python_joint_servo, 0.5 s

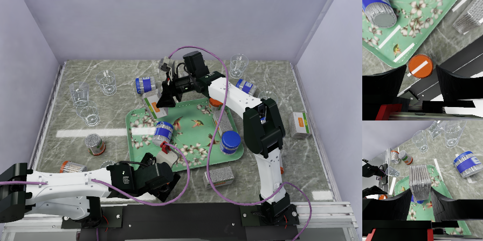R joints 30 124 102 -18 -52 -10, 394 79 155, 1 92 -40, 92 -16 -36, 49. L joints -77 63 37 -31 -23 -31, 106 78 79, 49 -38 -79, -63 -78 -1, 84. Camera -180 23 962, 51 -2 -86, -2 -100 2
right.servo_j([0.528, 2.163, 1.787, -0.322, -0.899, -0.181])
right.gripper.move(0.049)
left.servo_j([-1.349, 1.101, 0.641, -0.548, -0.400, -0.539])
left.gripper.move(0.084)

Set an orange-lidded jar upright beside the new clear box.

right.servo_j([0.509, 2.023, 1.942, -0.826, -0.581, -0.073])
right.gripper.move(0.005)
left.servo_j([-1.344, 1.102, 0.610, -0.499, -0.394, -0.537])
left.gripper.move(0.085)
